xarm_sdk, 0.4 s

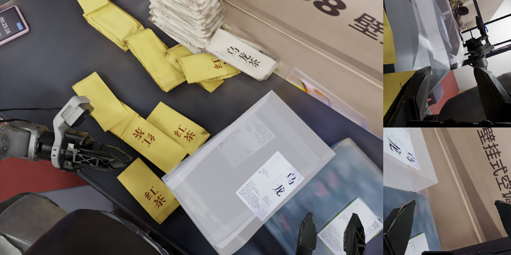R 235 -164 154, 92 39 -4, 19 -35 92, 82. L 128 147 116, 42 -91 -5, -32 -20 93, 44. Camera 103 -12 697, 23 17 -96, 59 -81 0
right.set_servo_cartesian([235.3, -163.7, 153.9, 92.6, -23.6, 111.8])
right.set_gripper_position(850)
left.set_servo_cartesian([128.0, 147.0, 115.7, 93.1, -21.9, 23.6])
left.set_gripper_position(458)

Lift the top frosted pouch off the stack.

right.set_servo_cartesian([192.5, -150.1, 157.0, 90.4, -1.6, 118.4])
left.set_servo_cartesian([105.6, 77.1, 118.4, 89.6, -1.5, 38.4])
left.set_gripper_position(356)
